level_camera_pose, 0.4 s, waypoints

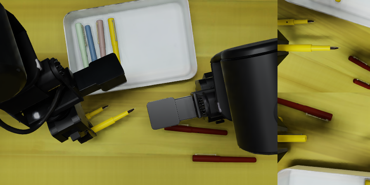R 130 660 0, -1 100 1, -23 -1 97, 31. L -115 618 -68, 22 88 -42, 40 -48 -78, 12. Camera 698, -2 100 2, 100 2 0
R532665250499600501477499597031 L471655233522588458540452422012

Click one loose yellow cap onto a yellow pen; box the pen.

R533672249500600500477500597032 L471655233523588458540452422000
